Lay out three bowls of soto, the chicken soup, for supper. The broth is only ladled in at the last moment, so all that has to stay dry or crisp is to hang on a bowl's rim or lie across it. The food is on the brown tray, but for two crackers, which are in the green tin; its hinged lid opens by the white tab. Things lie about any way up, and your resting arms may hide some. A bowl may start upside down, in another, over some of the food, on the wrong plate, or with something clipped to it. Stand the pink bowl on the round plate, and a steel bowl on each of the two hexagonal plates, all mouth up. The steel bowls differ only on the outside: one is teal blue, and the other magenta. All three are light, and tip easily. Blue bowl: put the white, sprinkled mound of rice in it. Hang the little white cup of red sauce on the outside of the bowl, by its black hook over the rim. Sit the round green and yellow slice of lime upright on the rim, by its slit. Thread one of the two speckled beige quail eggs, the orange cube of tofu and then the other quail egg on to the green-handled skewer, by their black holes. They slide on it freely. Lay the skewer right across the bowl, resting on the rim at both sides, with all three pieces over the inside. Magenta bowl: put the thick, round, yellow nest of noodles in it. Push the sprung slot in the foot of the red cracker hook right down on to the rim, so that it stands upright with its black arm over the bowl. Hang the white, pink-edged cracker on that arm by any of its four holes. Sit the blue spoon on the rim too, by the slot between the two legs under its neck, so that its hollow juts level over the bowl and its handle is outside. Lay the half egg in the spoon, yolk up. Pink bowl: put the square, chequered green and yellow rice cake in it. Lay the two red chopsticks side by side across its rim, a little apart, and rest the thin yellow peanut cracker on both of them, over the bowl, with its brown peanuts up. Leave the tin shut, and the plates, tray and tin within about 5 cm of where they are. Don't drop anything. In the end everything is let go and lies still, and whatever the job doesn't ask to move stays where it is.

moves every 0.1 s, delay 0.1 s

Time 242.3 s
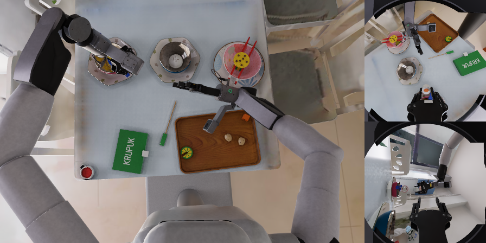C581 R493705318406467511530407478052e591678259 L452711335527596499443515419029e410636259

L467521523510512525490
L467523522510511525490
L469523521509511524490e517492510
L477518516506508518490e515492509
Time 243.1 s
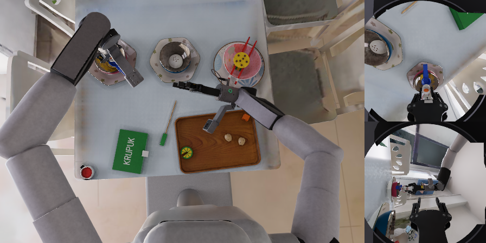C581 R493705318406467511530407478052e591678259 L434723348482597517424497435029e419632265

hold
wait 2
L500506499501497498490
L499512499502494497490
L499515498500496498490
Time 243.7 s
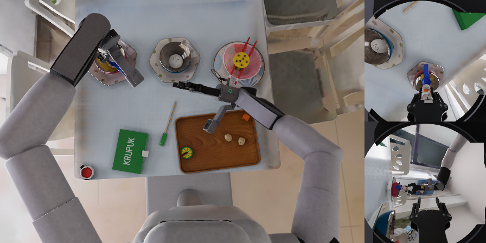C581 R493705318406467511530407478052e591678259 L433724349482597518427499432029e419633265

L501515498
L502511499
L502509499
L501505500
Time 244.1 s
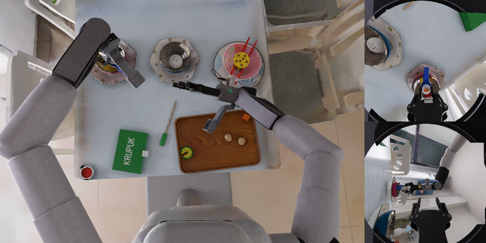C581 R493705318406467511530407478052e591678259 L433728348483597517427500431029e419635265

L501503500
L501501500500500500514
L501501499500500500508
L500501499500500500505e502494501
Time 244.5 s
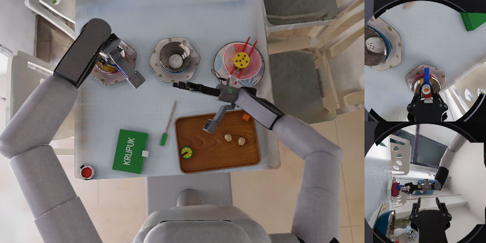C581 R493705318406467511530407478052e591678259 L433729348483597517428500431037e419635265

Le502495501
hold
hold
hold
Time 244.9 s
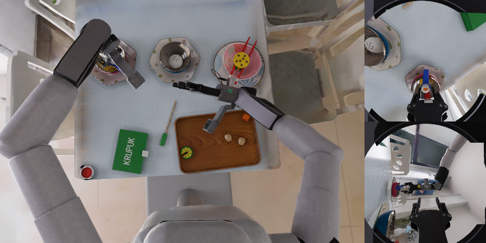C581 R493705318406467511530407478052e594678258 L433729348483597517428500431036e419633265

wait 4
R507498501494502500500 L502491499500500500505
R514497501487504499500 L502482498500500500505
R523495500480506498500 L503471498
R528493500476508498500 L503465498
R531492498474508498500 L505459497
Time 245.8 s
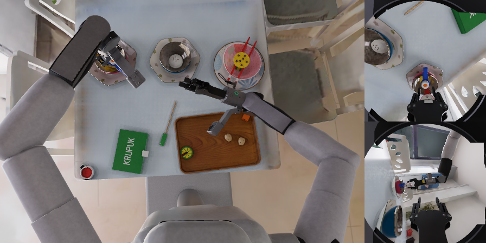C581 R501704320408474528527404501052e605674252 L434720346483597516427499431040e417629264

R531492498473508498500 L505454496
R530492498474508498500e537477468 L497470477500501498500
R530492498475509497500e533476469 L490489459499501497500e468478471
R530493499474509497500 L483504444497501498507e463483464
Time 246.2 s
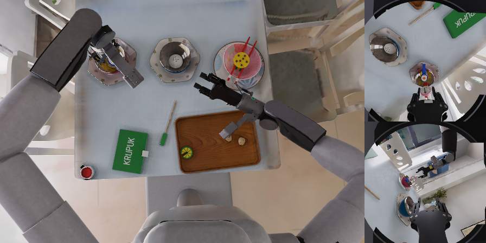C581 R514702321412493547527411536052e620664241 L434709337485598516427500432040e409621256

R530493498474508497500 L482508439497502498507
R530493500475509497500 L483510437497501497511
R530494501475509497500 L483511437497501497508
R529495501475509497500 L484512438496501497512
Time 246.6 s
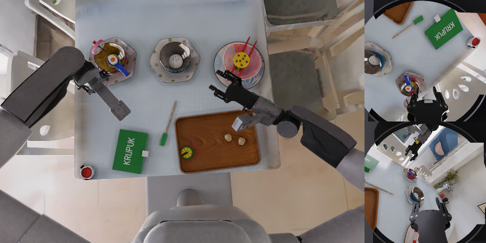C581 R527702320419518556530431566052e629653231 L427712313488598512425499434053e394620239

R530495502476509497500 L484513438496501497508
R530495502476509497500 L485516439497501497505
R530496502475509497500 L486518438497501496500
R529496503475509498500 L486520438496501496500
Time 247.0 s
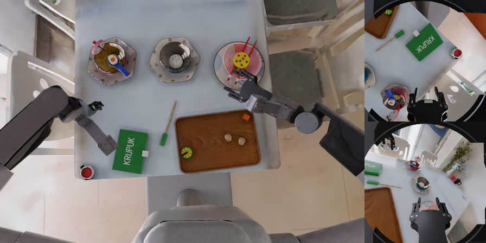C581 R539702320429544554539460583052e632645225 L420719288491599508424498435061e384627218

R529497504475509498500 L487521440496500496500
R529498504476508497500 L487522440497500496500e497534434
R529497505478508497500 L487523440497500496500
R521496506484507498500 L486523440496500497500
